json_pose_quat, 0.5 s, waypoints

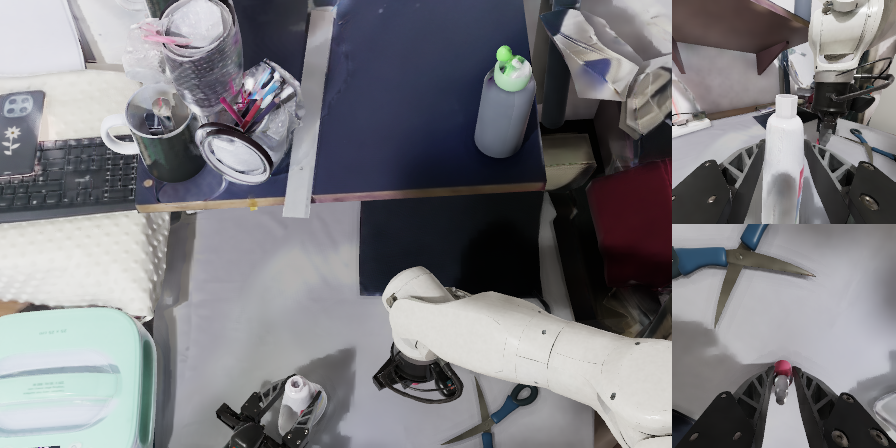R 433 -53 18, 0 0 -100, -58 82 0, 23. L 371 109 108, 81 -57 -14, -57 -82 0, 39. Camera -1 4 1276, 48 5 -88, 3 -100 -4
{"right": {"position": [0.433, -0.053, 0.018], "rotation": [0.000, -0.303, 0.953, -0.002], "gripper": 0.023}, "left": {"position": [0.371, 0.109, 0.108], "rotation": [0.197, 0.718, -0.228, 0.627], "gripper": 0.039}}

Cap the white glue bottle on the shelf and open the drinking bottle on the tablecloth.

{"right": {"position": [0.432, -0.053, 0.044], "rotation": [0.001, -0.304, 0.953, -0.002], "gripper": 0.000}, "left": {"position": [0.370, 0.098, 0.121], "rotation": [0.198, 0.719, -0.228, 0.626], "gripper": 0.000}}
